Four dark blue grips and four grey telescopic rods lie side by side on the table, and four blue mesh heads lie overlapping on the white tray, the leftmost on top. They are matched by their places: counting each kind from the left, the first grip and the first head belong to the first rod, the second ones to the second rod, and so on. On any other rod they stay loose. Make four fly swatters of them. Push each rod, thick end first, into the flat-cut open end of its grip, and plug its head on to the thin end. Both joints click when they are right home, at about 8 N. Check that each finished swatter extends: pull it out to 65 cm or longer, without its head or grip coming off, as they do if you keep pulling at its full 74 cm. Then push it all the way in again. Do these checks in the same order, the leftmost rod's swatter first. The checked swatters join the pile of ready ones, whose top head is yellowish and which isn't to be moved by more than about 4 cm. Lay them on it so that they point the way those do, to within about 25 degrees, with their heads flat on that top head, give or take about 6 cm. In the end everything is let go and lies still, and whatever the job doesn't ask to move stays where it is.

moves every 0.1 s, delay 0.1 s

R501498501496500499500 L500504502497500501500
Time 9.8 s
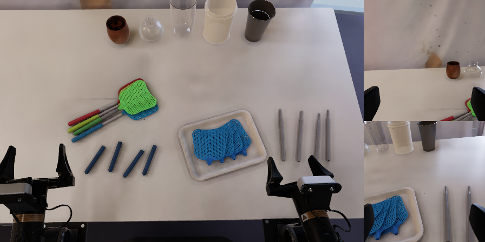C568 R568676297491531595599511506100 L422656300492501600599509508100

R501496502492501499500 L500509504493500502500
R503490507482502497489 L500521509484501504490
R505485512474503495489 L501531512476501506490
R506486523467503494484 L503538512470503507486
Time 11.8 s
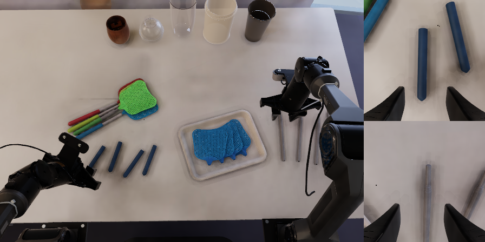C568 R577705336500599487600499494044 L435706298516594531588501452045

R501501498 L502500500
hold
hold
hold
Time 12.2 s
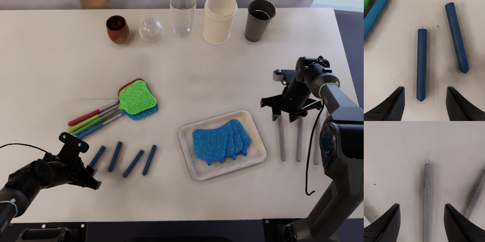C568 R578705336499599486600500494044 L435706298517594531588500452045

hold
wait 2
R501504500500501500493 L500503502501500499493
R502507501500501500493 L500506504502500499493
R504515502501501500486 L500514506503501498486
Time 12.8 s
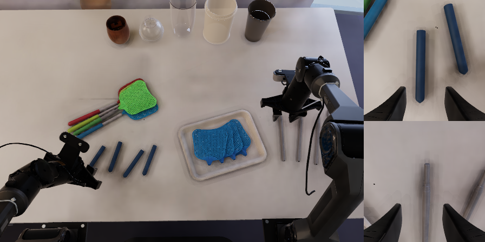C568 R578706335499599485600500494038 L436706299519593531587499451039

R505521503501501500490 L497521508504500499490
R504522503501501500494 L496523505503500500494
R502521501 L495520503
R500515501 L495515500
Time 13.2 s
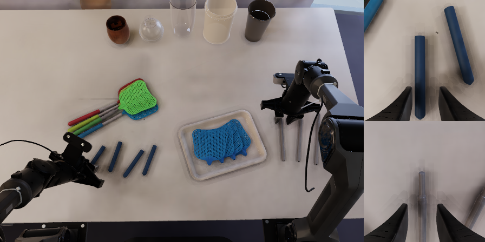C568 R579712336499599484600500493028 L437712301521592534586498450029

R500511501 L496511498
R500508501 L496507497
R500508501 L497505496
R500508500 L497504494
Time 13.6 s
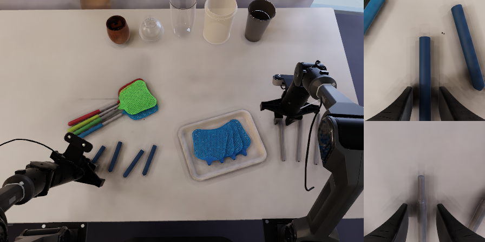C568 R579712336499599484600500493028 L436714303521591535587500450029

R500508501 L496504494
R500508501 L496504494
R500508501 L497505494
R500508501 L497504494
R500508501 L498504494
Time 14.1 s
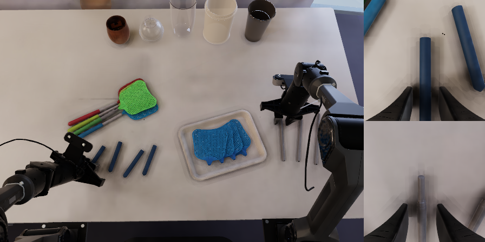C568 R579712336499599484600500493028 L436714303521591536587500450029

R500508501 L498504494
R500508501 L498504494
R500507501 L498504494
R500507501 L498503494
R500508501 L498503495
R500508501 L498503495
R500507501 L498503495
R500508501 L498504494
R500505501 L497501493
R500502501 L497498492
R500502501 L497500493
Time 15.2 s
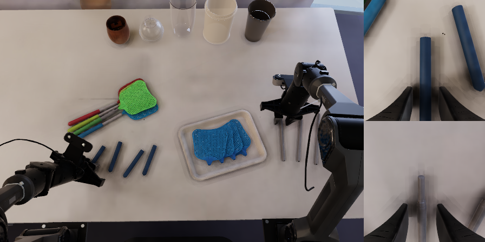C568 R579712336499599484600500493028 L435714302520592535587500451028

R500503500 L498502495
R500503501 L499501497
R500503501 L499501497
R500503501502500500472 L500501497500499500472
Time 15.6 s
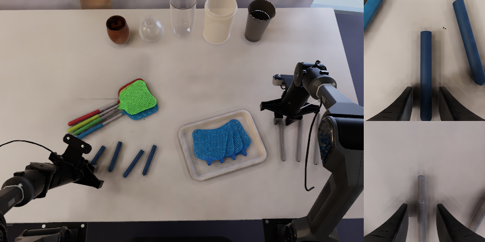C568 R579712336499599484600500493028 L435714301520592535587500450028

R500503500501500500472 L499501497500499500472
R499503499501500500486 L500501497500500500486
R498503499500499500493 L500501497499500500488
R498503499500499500493 L500501498499500500488
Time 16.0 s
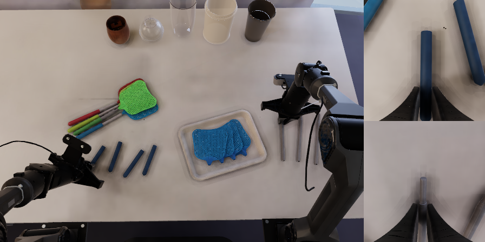C568 R580712336499599486600500492008 L435714301520592535587500451014

R498502499500499500493 L500501498500500500488
R498496499 L500495498
R498489499 L499489498
R492472500500504501493 L502473501499502500490
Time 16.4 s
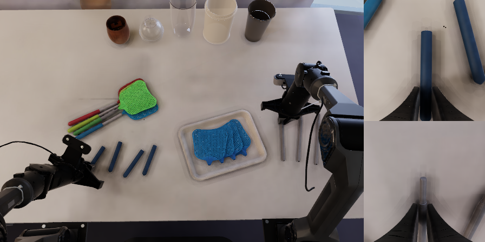C568 R580712336499599486600500492008 L434714300519592534588500452014

R485455502501508501493 L506457507500503499490
R467454507503522503493 L521454524501511499490
R452461511503533505493 L533459537501519500490
R441474512502541507493 L549468545502525499490
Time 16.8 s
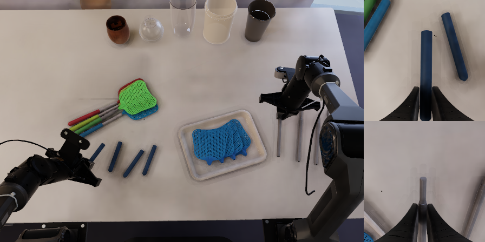C568 R572703338494599490597503475007 L439703304522592531582499443014

R438480513500543507493 L557475546501527499490
R438482513500544507493 L564482540501527499490
R439482515501544507493 L567485535501528499490
R441484515502544507493 L568489527501526499490
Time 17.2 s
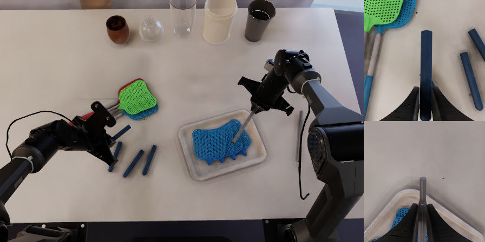C568 R552699342484599494574508434007 L457698318531592523561499421014

R442484517503542506493 L568491522501525499490
R455486514503534505493 L554492515501519499490
R467487511502525504493 L541493511501514499490
R483490507501514503493 L523493507501508499490
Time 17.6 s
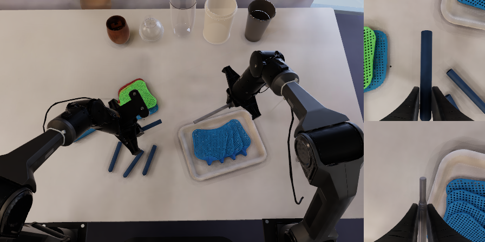C568 R536698345479598503542512410007 L474698323535592515543499410014

R492491505501507501493 L514493505501505499490
R496492503 L508492504501503499490
R497492503 L507492504
R498492503 L507492504
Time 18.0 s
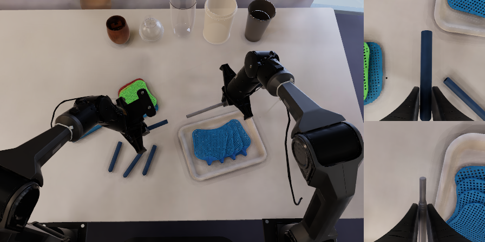C568 R534697346479598504537512408007 L476698324535593514540498408014

R498492503 L507492504
R499494501 L505493503
R500496499 L503496501
R500497499 L501498500
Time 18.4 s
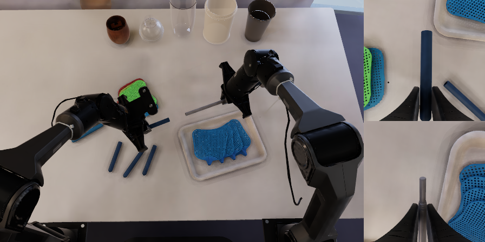C568 R534696347478597506537513408007 L477697325536592514539499408014

R500497499
R501497499
R501498499
hold
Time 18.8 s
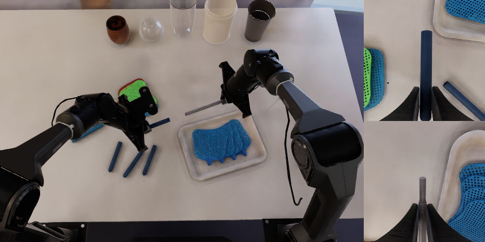C568 R534696347478597506537513408007 L477697324536592514539499408014

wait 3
L502499501
L504499502
L509499504
L513500505
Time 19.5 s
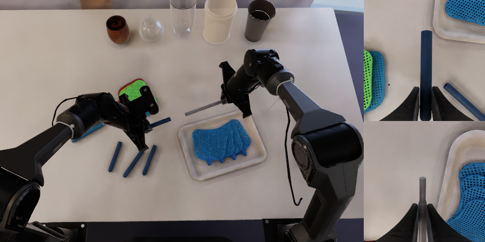C568 R534695347478597506537513408008 L479696325537592515538500407014

L515502506
L516503506
L512503504
L508502503
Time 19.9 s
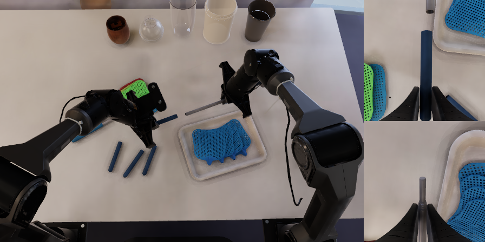C568 R534695347478597506537513408008 L484696327537592515537500407014

L504502501
L501503501
L500503500
L500503500
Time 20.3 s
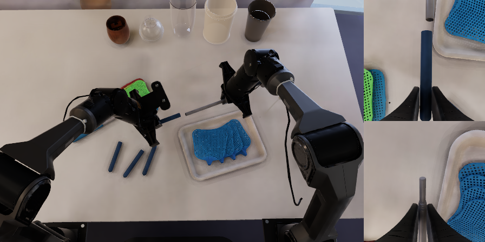C568 R534695347478597506537513408008 L485696328537592515537500407014

L500503500
L500503500
L500502500
L500501500
hold
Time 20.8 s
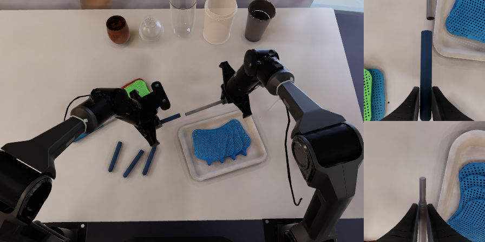C568 R534695347478597506537513408008 L485696328536592514538499408014

hold
L502501498
L503501497
L504501498
L504501498
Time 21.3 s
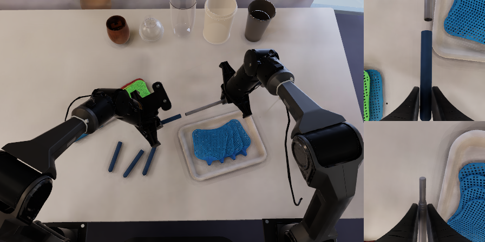C568 R534695347478597506537513408008 L486696327536592514538499408014

L502501499
hold
hold
hold
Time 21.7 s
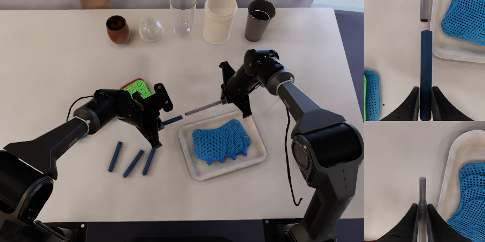C568 R534695347478597506537513408008 L486697327536592513538498408014

L502500503
L504499505
L505499505
L506499504
L506499503
L506500502
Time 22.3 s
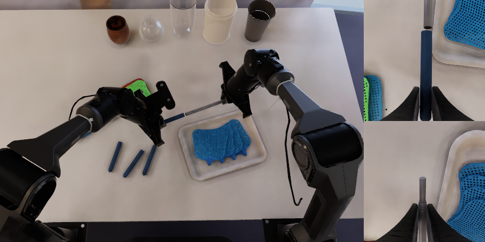C568 R534695347478597506537513408008 L488697328536592514538499408014

L503500501
hold
hold
hold
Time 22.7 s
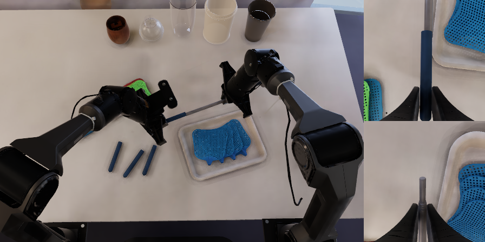C568 R534696347479598506537513408008 L489697329536592514538499408014

L501501498
L502501496
L502501497
L501501497
L501501498
L501501498
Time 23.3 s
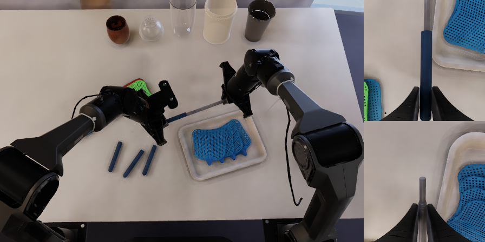C568 R534696347479598505537513408008 L489697328536592514538499408014

L501501498
L500501498
L500501498
L500501498
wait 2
L500499502
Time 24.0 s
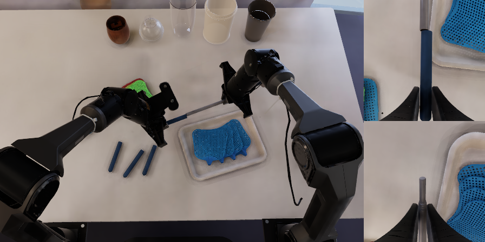C568 R534696347479598505537513408008 L489697327536593513538498407014

L500499502
L500499501
hold
hold
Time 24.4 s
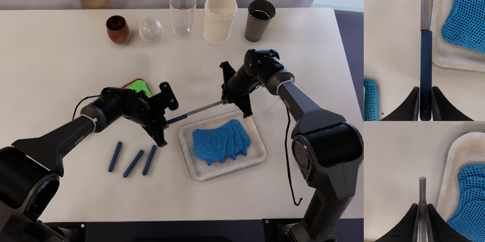C568 R534696347479598505537513408008 L490697328536592513538498408014

hold
L499498502
L499497503
L500498502
L500498502
L500497502
L500498502
L500498502
L500498501
L500498501
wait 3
